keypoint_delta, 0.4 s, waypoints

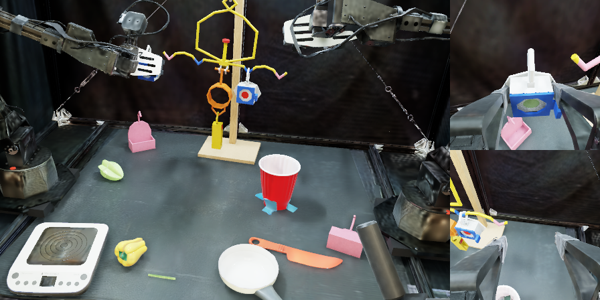R 201 233 935, 2 45 89, 100 -8 2, 54. L -194 338 1089, 20 28 94, 97 7 -23, 45. Camera 618, 2 47 88, 100 -4 0

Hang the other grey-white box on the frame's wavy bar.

R500500500505499500496500500 L512499500455490513543496493
